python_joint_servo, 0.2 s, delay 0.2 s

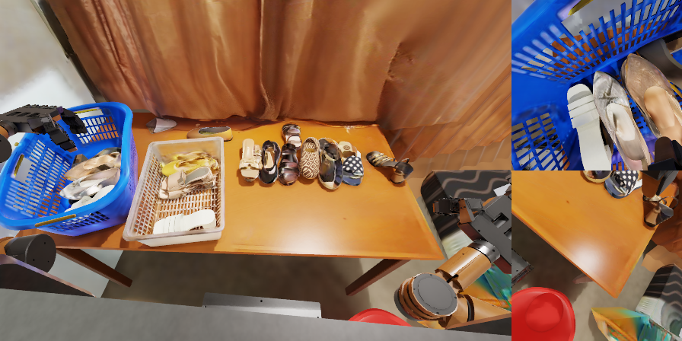R joints 85 -94 48 88 -100 -122 -71, 450 -541 252, 56 2 -83, -2 100 2, 150, tips -94 -46 167, -184 -207 115, -161 -231 111, -37 -90 43, -19 -109 35. L joints 70 76 -129 -98 -18 51 13, 640 735 238, -12 -19 -97, 74 64 -22, 98, tips -95 63 158, -138 166 149, -114 187 147, -37 90 43, -18 109 35. Torso joints 609. Base. Head 4 50. Camera 95 3 797, 64 6 -77, 8 -100 -1
right.servo_j([1.489, -1.633, 0.837, 1.534, -1.750, -2.127, -1.241])
right.gripper.move(0.150)
right.move_thumb(-0.094, -0.046, 0.167)
right.move_index(-0.184, -0.207, 0.115)
right.move_middle(-0.161, -0.231, 0.111)
right.move_ring(-0.037, -0.090, 0.043)
right.move_little(-0.019, -0.109, 0.035)
left.servo_j([1.226, 1.318, -2.245, -1.709, -0.307, 0.884, 0.233])
left.gripper.move(0.098)
left.move_thumb(-0.095, 0.063, 0.158)
left.move_index(-0.138, 0.166, 0.149)
left.move_middle(-0.114, 0.187, 0.147)
left.move_ring(-0.037, 0.090, 0.043)
left.move_little(-0.018, 0.109, 0.035)
torso.move(0.609)
base.move(0.000, 0.000, 0.000)
head.move(0.069, 0.870)

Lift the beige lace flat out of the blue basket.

right.move_index(-0.183, -0.206, 0.116)
right.move_ring(-0.038, -0.091, 0.042)
right.move_little(-0.019, -0.109, 0.034)
left.servo_j([1.284, 1.419, -2.301, -1.619, -0.403, 0.669, 0.397])
left.gripper.move(0.097)
left.move_thumb(-0.094, 0.063, 0.158)
